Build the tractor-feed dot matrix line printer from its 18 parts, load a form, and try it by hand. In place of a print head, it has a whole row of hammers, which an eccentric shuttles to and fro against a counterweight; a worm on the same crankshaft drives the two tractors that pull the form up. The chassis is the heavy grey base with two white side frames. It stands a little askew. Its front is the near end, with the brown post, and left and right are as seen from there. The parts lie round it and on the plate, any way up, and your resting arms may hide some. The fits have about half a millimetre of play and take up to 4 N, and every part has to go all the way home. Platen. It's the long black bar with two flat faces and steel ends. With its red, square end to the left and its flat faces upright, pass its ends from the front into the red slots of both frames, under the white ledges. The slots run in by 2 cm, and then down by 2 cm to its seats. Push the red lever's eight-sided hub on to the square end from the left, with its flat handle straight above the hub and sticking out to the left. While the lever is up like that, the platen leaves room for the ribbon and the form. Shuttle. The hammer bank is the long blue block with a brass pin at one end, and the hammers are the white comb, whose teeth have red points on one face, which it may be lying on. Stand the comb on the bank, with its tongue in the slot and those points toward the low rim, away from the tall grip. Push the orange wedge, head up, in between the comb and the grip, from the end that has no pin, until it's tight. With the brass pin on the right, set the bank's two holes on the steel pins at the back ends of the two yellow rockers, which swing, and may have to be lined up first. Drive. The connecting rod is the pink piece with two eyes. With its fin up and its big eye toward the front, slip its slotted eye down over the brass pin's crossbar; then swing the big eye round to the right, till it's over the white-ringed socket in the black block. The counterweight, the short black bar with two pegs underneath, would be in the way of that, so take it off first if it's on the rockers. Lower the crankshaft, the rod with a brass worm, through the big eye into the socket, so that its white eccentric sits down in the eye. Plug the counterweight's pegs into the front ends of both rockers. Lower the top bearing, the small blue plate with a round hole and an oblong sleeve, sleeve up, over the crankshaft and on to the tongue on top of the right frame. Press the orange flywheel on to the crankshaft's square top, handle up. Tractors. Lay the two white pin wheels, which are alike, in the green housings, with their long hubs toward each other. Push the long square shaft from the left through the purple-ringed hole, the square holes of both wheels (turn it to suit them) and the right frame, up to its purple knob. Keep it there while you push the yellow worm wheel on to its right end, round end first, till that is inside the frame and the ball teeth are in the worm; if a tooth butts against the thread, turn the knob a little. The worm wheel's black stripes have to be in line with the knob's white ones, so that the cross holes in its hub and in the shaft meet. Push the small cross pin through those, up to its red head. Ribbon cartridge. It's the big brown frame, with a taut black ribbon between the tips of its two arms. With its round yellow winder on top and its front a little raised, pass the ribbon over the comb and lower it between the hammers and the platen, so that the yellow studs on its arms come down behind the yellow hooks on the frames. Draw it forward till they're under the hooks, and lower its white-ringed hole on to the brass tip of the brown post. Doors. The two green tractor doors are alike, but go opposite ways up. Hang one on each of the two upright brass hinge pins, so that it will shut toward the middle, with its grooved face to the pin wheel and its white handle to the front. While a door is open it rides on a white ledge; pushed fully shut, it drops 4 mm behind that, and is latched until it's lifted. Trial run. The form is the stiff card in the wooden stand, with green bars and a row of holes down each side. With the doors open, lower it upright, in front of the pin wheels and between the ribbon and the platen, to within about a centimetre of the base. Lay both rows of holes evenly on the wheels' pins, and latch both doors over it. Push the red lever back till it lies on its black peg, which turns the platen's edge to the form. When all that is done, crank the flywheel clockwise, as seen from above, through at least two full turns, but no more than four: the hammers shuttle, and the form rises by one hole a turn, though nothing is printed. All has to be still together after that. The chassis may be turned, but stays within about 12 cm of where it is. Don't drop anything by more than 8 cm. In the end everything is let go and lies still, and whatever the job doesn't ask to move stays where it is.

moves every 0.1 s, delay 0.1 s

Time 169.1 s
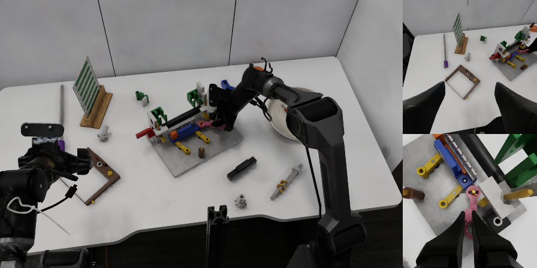C555 R508751432453588501502500600009 L427690368502571571600500497073

R500500500500500500506
hold
hold
hold
R506488500
R511477500
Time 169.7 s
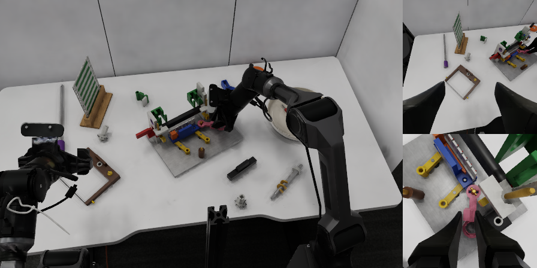C555 R508751431453588501502500600018 L427690368502571571600500497073

R510466498499503499500
R506460496498506497500
R502470494495512495500
R500482493493517493500
R498492492492520492514
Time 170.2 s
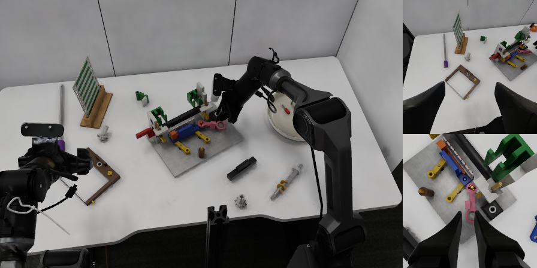C555 R511741431456590501510504599018 L427690368502571571600500497073

R497496492492521491514
R497496493494522491508
R498496494495523492500
R498495495497524492500
R498495496498524493500
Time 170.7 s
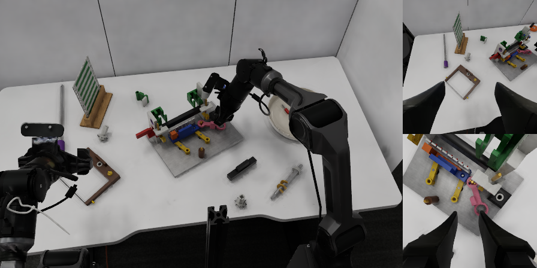C555 R511741428468595502540512591031 L427690368502571571600500497073

R498496497499524493500
R498496497499524494500
R499496497500525494500
R499495497501525494500
R498494498502525495500
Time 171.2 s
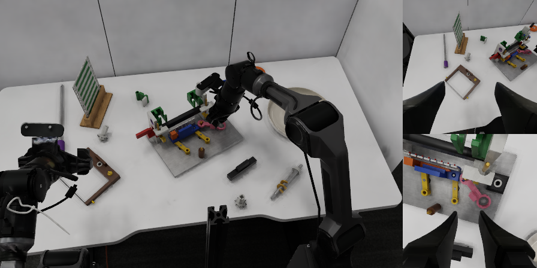C555 R511741426480598508569509572031 L427690368502571571600500497073

R498494499503525496500
R498493500504525497500
R497492500505525498500
R496492501506524499500
R496492501507524499500
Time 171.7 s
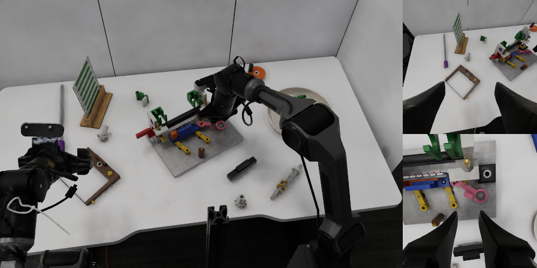C555 R510740426491598516590502543031 L427690368502571571600500497073

R495492502508524500500
R495492502509524501500
R494494502509523502500
R493496503510522503500
R494500503508516503500
